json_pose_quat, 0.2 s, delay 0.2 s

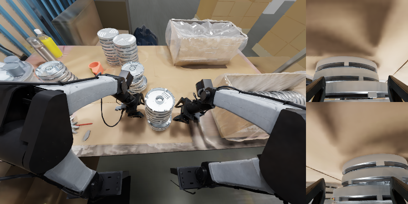R 292 -156 55, 17 55 -82, -96 29 0, 79. L 314 29 57, -8 -55 -83, 99 -13 0, 79. Camera 52 2 548, 54 -5 -84, -6 -100 3
{"right": {"position": [0.292, -0.156, 0.055], "rotation": [0.241, -0.567, 0.767, 0.178], "gripper": 0.079}, "left": {"position": [0.314, 0.029, 0.057], "rotation": [0.190, 0.720, 0.631, -0.218], "gripper": 0.079}}

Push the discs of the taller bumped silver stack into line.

{"right": {"position": [0.287, -0.154, 0.050], "rotation": [0.237, -0.566, 0.769, 0.181], "gripper": 0.080}, "left": {"position": [0.310, 0.026, 0.050], "rotation": [0.186, 0.725, 0.622, -0.229], "gripper": 0.080}}
